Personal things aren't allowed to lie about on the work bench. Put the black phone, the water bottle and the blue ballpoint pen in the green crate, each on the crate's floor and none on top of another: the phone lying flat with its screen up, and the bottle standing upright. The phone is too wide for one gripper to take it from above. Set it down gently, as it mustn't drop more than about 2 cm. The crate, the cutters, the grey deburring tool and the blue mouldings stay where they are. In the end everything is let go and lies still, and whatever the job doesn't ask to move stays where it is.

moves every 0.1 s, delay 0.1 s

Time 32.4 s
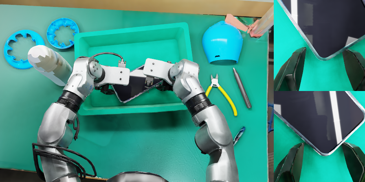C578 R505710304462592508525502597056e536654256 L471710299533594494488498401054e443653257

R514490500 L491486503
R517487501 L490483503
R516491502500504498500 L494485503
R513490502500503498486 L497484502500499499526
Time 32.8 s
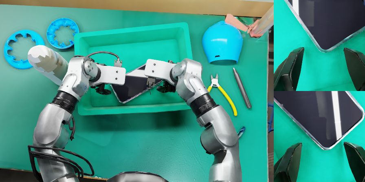C578 R506707303461592507523503597056e539654256 L468708299533594494488498401055e442652257

R513488502500503498486 L498481503500499499526
R514484503501503498493 L498478503501498499514
R513482504501503499500 L498478502
R512481504501503499500 L498478501501497499500
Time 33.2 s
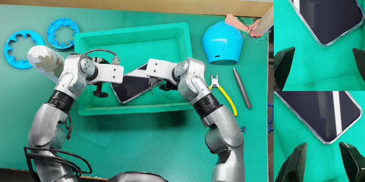C578 R507703302461592505522503598043e542653256 L467703299533594494488498401081e440650257

R512481504501503499500 L499478502
R511480504501503498500 L499478502
R511483504501504499500 L499480502
R515486501501502498500 L496482500502495498500
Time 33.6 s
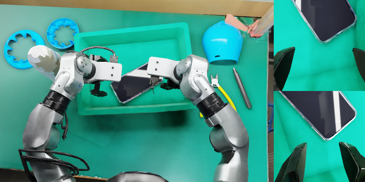C578 R508698301461592505520504598043e544650256 L467697299534594495489499401081e437647256

R518489497502499498500 L495482499504492496500
R520489495502497498500 L495482498505490494500
R519491493501496499500 L497482498505490494500
R515493497 L498486499504493495500e489491492
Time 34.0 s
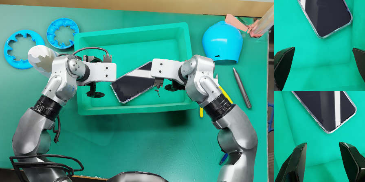C578 R511693298462592503513502599043e549649255 L465692298538592503499503400081e432645252

R515495497501498499500 L498489499504493495500
R518495495501498499500 L496492498504491495500
R521494493501497498500e520489493 L494493496504490494500
R518494494501497499500e518487493 L496491498505490494500
